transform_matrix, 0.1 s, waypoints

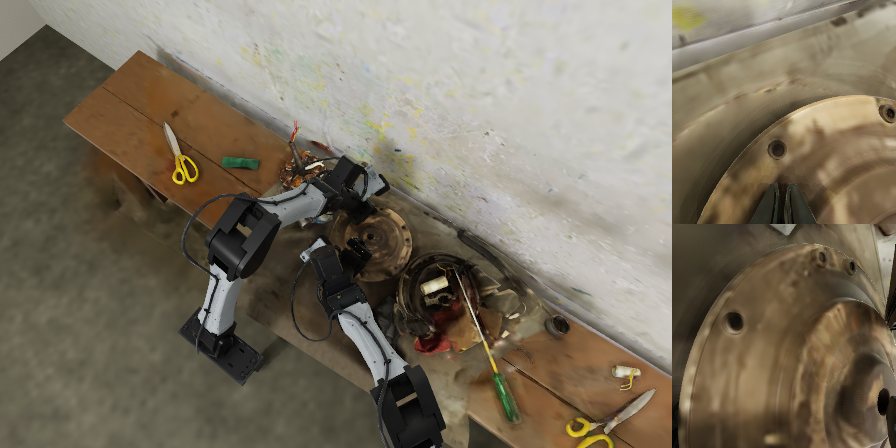R 361 186 51, 69 29 -67, 73 -20 66, 98. L 505 205 51, 49 -43 -76, -43 -88 22, 5. Camera 55 1 1056, 33 24 -92, 58 -81 0
right matrix: -0.057 0.726 0.686 0.361 0.934 -0.204 0.293 0.186 0.353 0.657 -0.666 0.051; gripper: 0.098
left matrix: 0.762 -0.428 0.487 0.505 -0.219 -0.877 -0.429 0.205 0.610 0.220 -0.761 0.051; gripper: 0.005

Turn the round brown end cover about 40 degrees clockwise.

right matrix: -0.055 0.745 0.665 0.357 0.945 -0.176 0.275 0.181 0.322 0.644 -0.694 0.041
left matrix: 0.813 -0.419 0.405 0.484 -0.239 -0.874 -0.423 0.199 0.531 0.247 -0.811 0.027
